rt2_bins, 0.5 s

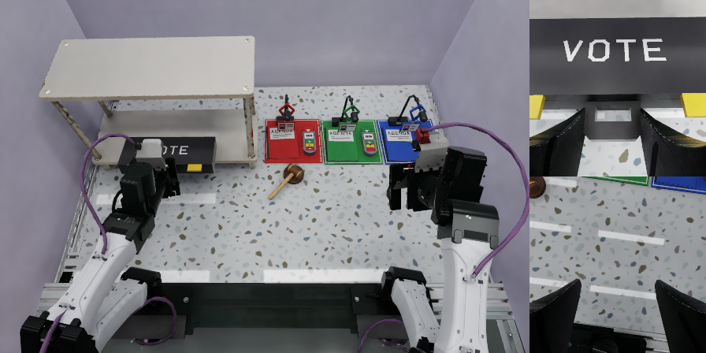R 198 -311 240, 73 10 -68, 13 -99 0, 75. L 295 278 158, 91 1 -41, 1 -100 -2, 54. Camera -176 -5 964, 49 2 -87, 0 -100 -2

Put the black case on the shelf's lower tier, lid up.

0 128 128 128 128 128 128 32 128 128 128 129 128 128 217
